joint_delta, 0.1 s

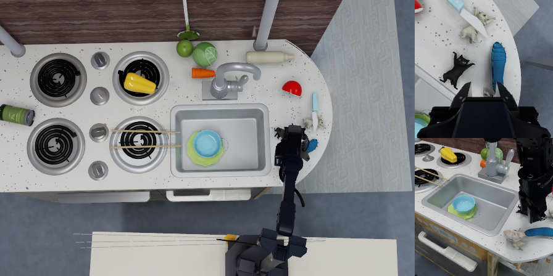R joints -14 10 28 -12 44 41, 292 -97 62, 9 -19 -98, -74 -67 6, 33. Camera 75 113 1321, 19 0 -98, -1 -100 -1

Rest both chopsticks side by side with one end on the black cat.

R616471494519534595500
